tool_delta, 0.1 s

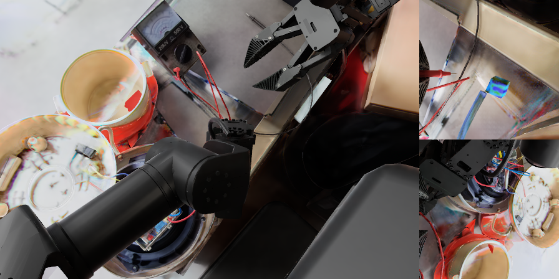R 74 585 288, -67 71 -24, -35 -1 94, 37. L 43 782 270, 3 85 53, -100 0 6, 8. Camera 907, 0 96 29, 100 0 0

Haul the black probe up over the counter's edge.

R475514478489501509501 L501500500500500500492
